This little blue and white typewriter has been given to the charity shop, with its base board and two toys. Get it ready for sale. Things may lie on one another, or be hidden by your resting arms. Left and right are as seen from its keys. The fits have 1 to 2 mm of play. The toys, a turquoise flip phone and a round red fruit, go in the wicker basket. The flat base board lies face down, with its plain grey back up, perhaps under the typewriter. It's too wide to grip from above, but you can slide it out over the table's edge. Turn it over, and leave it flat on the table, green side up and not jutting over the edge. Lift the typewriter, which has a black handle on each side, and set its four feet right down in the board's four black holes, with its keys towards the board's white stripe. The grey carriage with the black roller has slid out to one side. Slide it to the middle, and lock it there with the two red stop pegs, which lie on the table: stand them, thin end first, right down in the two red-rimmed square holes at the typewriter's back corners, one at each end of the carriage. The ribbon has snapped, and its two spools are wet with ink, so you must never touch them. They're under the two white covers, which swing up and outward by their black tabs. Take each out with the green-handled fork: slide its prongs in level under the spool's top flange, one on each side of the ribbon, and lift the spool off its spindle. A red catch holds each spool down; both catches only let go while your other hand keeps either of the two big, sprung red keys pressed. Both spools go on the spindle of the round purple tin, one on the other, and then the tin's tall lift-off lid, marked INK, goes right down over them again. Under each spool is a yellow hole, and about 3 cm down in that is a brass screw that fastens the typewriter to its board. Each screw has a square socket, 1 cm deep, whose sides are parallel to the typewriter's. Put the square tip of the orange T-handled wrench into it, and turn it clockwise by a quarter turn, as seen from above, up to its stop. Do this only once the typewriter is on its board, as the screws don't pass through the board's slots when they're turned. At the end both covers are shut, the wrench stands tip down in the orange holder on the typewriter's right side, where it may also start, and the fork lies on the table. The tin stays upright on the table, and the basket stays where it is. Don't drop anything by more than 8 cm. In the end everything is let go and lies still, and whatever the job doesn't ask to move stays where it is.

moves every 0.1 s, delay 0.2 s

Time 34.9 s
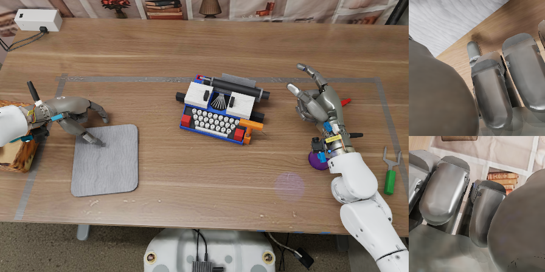C564 R551651359411493546460461417095e591635217 L420690344527594477501524597068e395613242

L503499491
L506499481
L506502474
L506502473
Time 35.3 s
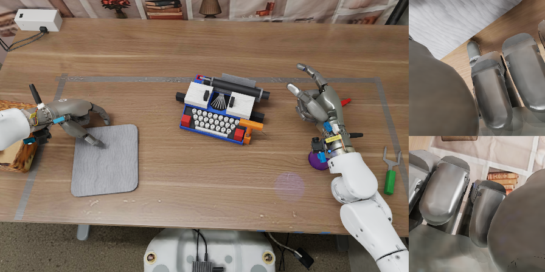C564 R551651359411493546460461417095e591635217 L421690342527593477500523597068e394614238

L506503473
L506502474
L506502473
L506502473
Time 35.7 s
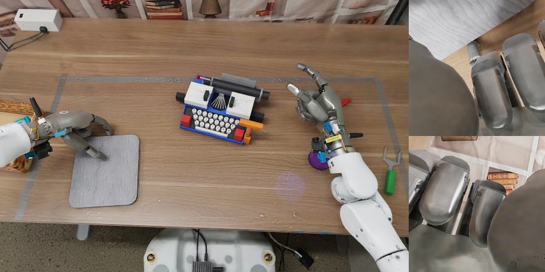C564 R551651359411493546460461417095e591635217 L424690332527594477500523597068e389614227

L506502473
L506502473
L506502473
L506502473
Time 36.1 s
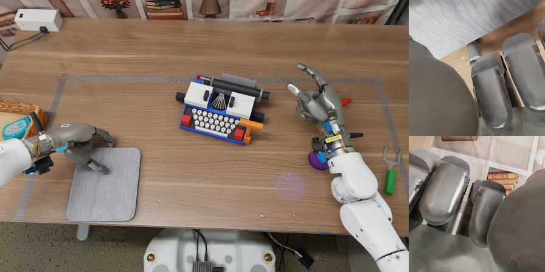C564 R551651359411493546460461417095e591635217 L427690323527594477500523597068e386613218

L506502473
L506502473
L504502482
L501485491
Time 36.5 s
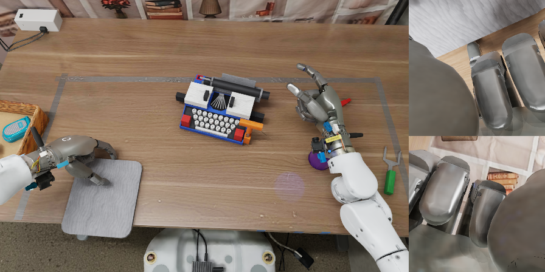C564 R551651359411493546460461417095e591635217 L430690313527594478500523597068e383610210

L499466497
L498473501e491482498
L498490501e495490500
L499501498
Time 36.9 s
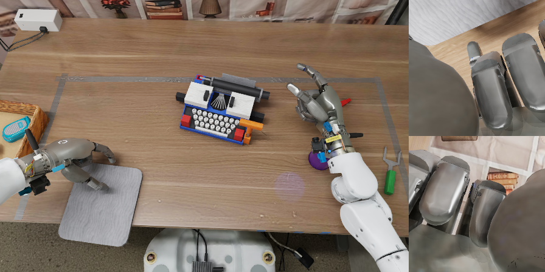C564 R551651359411493546460461417095e591635217 L430681312527593477501523597068e380606207

L501501498
hold
hold
hold
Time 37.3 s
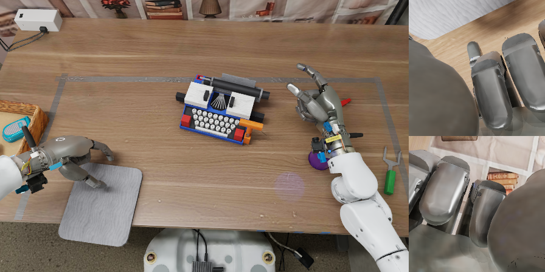C564 R551651359411493546460461417095e591635217 L430682311527593477501524597068e379604206

hold
L495498496498494495470
L490496492495488490470
L485497490494486490491
L484498490494486490500
L485497490494486489500
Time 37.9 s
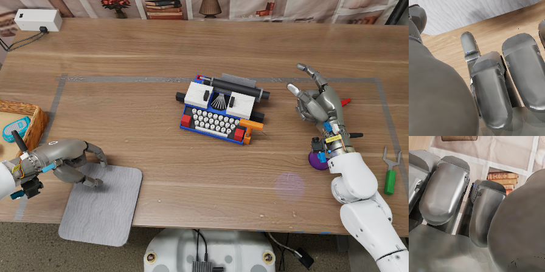C564 R551651359411493546460461417095e591635217 L427680309540588476491530595038e379604202

L485497490494485489500
L485497490494485490500
L486496490494485490500
L487495488495486489500
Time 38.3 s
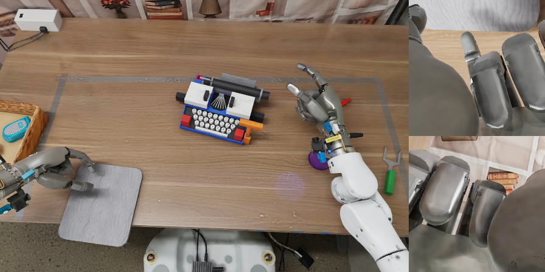C564 R551651359411493546460461417095e591635217 L422679305558579479477540589038e380604194

L488496486495486489500
L490498481494485489500
L492498477494485489500
L494499471494486489500
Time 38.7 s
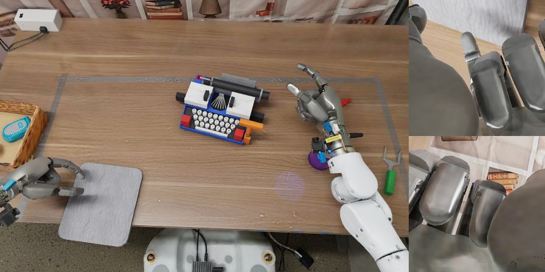C564 R551651359411493546460461417095e591635217 L418677300574566487467552579038e383605184

L494500468494486489500
L495500466494485489500
L495500465494485490500
L496500465494485490500
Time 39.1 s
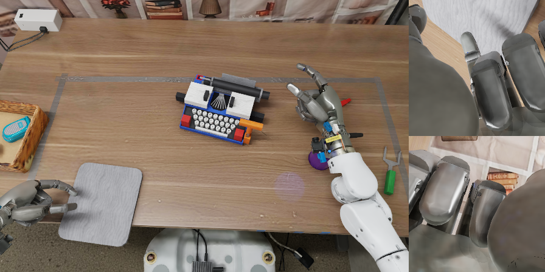C564 R551651359411493546460461417095e591635217 L416677288585553498462564567038e388605170

L495500465494485489500
L496501466494486489500
L495502468494486489500
L497503474494485489500
